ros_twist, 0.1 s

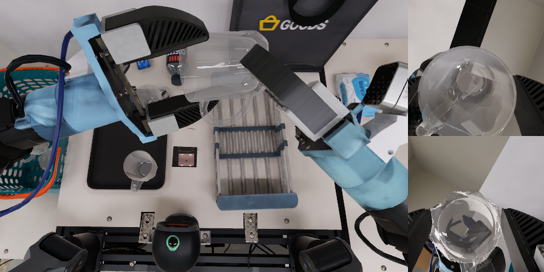R 251 -81 604, 68 71 16, 42 -20 -89, 67. L 256 -23 593, 30 -95 5, 34 16 93, 75. Camera 108 -28 832, 28 1 -96, 1 -100 -1

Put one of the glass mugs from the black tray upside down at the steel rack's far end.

right_twist: {linear: {x: 0.000, y: 0.000, z: 0.000}, angular: {x: 0.00, y: 0.00, z: 0.00}}
right_gripper: {position: 0.026}
left_twist: {linear: {x: 0.000, y: 0.000, z: 0.000}, angular: {x: 0.00, y: 0.00, z: 0.00}}
left_gripper: {position: 0.040}
